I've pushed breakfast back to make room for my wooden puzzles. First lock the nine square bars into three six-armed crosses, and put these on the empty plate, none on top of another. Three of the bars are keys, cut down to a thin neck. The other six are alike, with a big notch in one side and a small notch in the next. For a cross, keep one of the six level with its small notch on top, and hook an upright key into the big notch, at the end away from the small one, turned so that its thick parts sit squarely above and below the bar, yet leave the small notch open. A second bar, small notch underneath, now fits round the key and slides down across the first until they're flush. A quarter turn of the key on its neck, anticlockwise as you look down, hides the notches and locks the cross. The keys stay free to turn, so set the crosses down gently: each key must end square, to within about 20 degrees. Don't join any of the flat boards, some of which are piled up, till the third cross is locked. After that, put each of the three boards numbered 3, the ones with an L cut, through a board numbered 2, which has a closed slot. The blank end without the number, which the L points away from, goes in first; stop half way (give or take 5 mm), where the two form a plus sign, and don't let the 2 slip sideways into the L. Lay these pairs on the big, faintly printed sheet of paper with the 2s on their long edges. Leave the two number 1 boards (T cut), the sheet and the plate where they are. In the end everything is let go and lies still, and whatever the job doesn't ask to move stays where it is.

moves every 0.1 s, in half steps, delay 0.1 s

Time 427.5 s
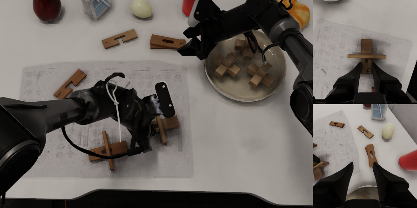C568 R521700371434574510529514595050 L502712319528596507526499403027

R491510533520492495500
R492508531518494496500
R494506530516494497500
R494506530516496497500
R495506527516496497500
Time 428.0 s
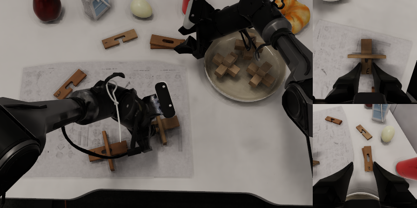C568 R520703374434574512525507597050 L502712319528596507526499403027

R496504525514496497500
R497500520512498498500
R500498519510500499500
R500496517510500499500
R500494517510500499500
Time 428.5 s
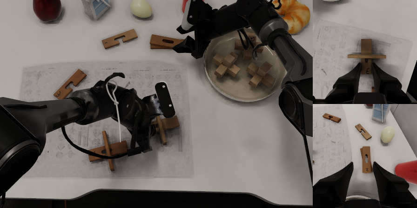C568 R519704375434574512523505597050 L502712319528596507526499403027

R502494516508500499500
R502494516508502499500
R500496513508502497500
R501498508
hold
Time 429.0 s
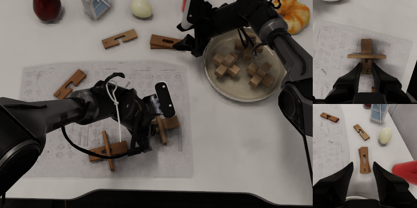C568 R519704377434574514523501597050 L502712319528596507526499403027

hold
hold
hold
L500500500500500500516
L500500500500500500516
L500500500500500500510
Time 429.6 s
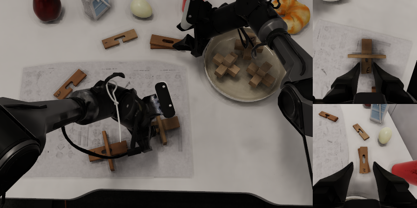C568 R519704377435574515523500597050 L502712319528596507526499403041

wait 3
L500498500
L498494501
L489464498
L478434493
L454422508501492502500
L432424522499482504500
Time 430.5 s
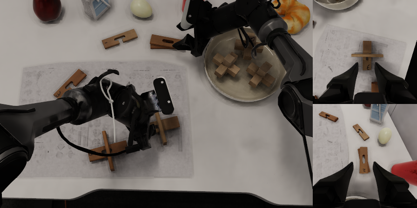C568 R519704377435574515523500597050 L501704319530595508526500403041

L420448537500476506500
L420466543498474507500
L426478543498474507500
L428486543497474510505
L427488545498472511505
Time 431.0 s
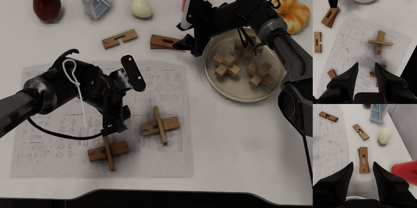C568 R519704377435574515523500597050 L484695327524596512544500410044

L427490545496474512500
L424496544494474513500
L422502543492472513500
L424510538491474512500
L422520532488474513500
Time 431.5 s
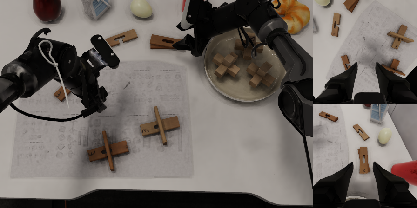C568 R519704377435574515523500597050 L469694336515598513560502420046

L423524529486474514500
L429526527486476514500
L449520518491484510500
L460522512491488510500
L465522510490490508500
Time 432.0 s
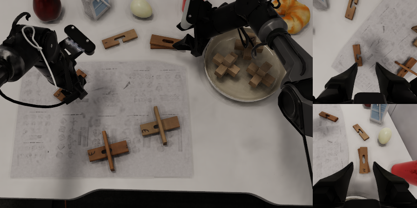C568 R519704377435574515523500597050 L456698341507599508571501430046

L467524510490490508500
L469522507490490508500
L473520508492492507500
L479516506492494507500
L481514507493494505500
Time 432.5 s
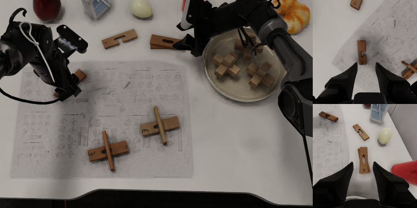C568 R519704377435574515523500597050 L451701342503600504575500434046

L480514505493494505500
L480514505493494505500
L484514503493496505500
L489510504495498504500
L492506503
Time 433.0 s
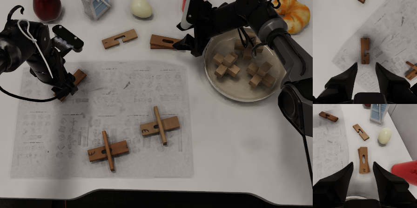C568 R519704377435574515523500597050 L449704343502600501577499436046

L494504502
L494504502
L494504502
L496504501
hold
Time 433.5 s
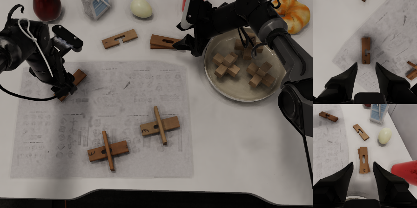C568 R519704377435574515523500597050 L448704343501600500577499436046

hold
hold
hold
R489512504498498501500 L500516500
R480520509 L500530500501498502500
R477524508 L500532500
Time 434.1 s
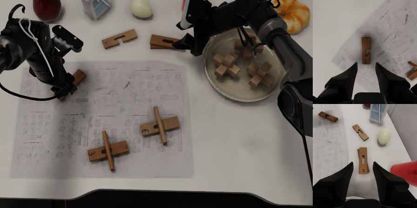C568 R518704379435574516523499597050 L448706343500600499578499437046

R480530503 L499532498
R482528498 L501530497
R485524499 L501528497
R485522499 L501526497
R489518500 L501520496
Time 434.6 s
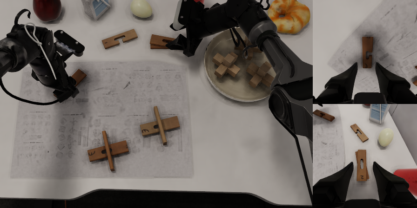C568 R514708380435574516523499597050 L447711343500600499578500438046

R489518500498498501491 L501520496500500500496
R489520500498498501491 L501520496
R489520500 L501522496
R491516499 L501516496
R495512498 L501510496
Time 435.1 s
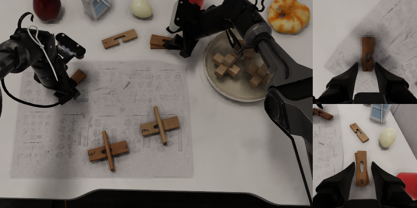C568 R512710380434574515522499598042 L447714344499600499578500438042

R497508497 L501506496
R499508496 L501506496
R499508496 L501506496
R499508498 L501504496
R499506496 L501502496
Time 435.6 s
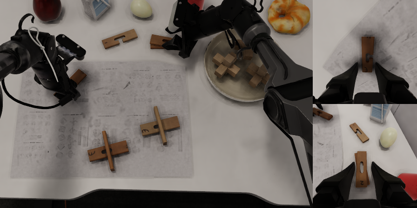C568 R512711380434574515522499598042 L447714343500600499578500438042

R499504496
hold
hold
hold
hold
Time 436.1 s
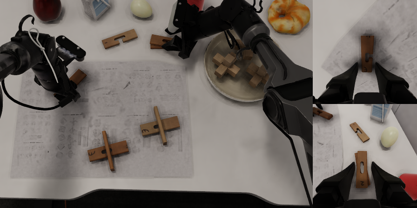C568 R512711380434574515522500598042 L447715343499600499578500438042

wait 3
R499500498
R499502498500500500473 L501500502500500500472
R499502498500500500473 L501500502500500500472
R499500498500500500486 L500500500500500500486
R501502497500500500489 L500500500500500500489
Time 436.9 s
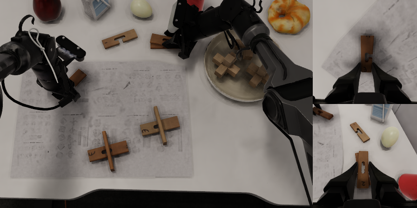C568 R512711380434574515522500598026 L447715343499600499578500438027

R501502497500502500489 L501500502500500500489
R500502500500500500489 L501500502500500500489
hold
hold
hold
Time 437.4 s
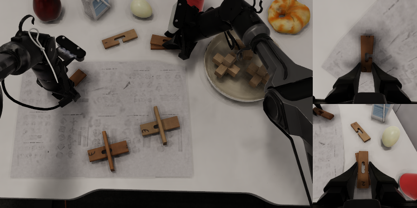C568 R512711379434574514522501598026 L447715343499600499578500438027

hold
R501498502 L500498500
R500496500 L500496500
R500486500 L500486500
R501478502 L501476502
R500478500 L501478502
R500480500 L501480504
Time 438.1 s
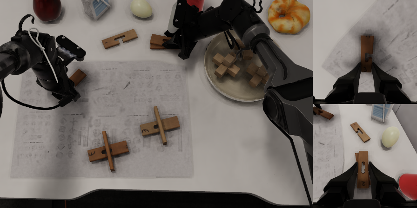C568 R512711379434574514521500598026 L447714343499600499578500438027

R500482500 L501486504
R501482502 L501488504
R501482502 L501488504
R501484502 L499488504
R501488502 L499490504
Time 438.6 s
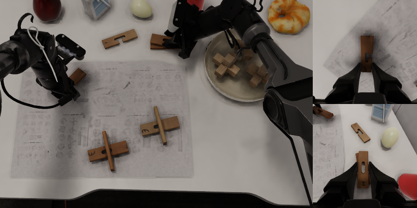C568 R512709379434574514521501598026 L447713343499600499578500438027

R501492502 L501494502
hold
hold
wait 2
R497470497500508500490 L498464494504502499490
R495438493497516499490 L498428488508504497490
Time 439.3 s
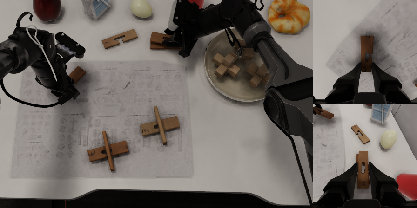C568 R512708379434574514522501598026 L447710343500600500578501438027

R485434488496524499490 L495414474512510498490
R479444488496530499490 L490422459512514498490
R476464487495532498490 L489436451510514499490
R478476487494534500490 L488444443508516499490
R478478485494534500490 L486448437508518499490
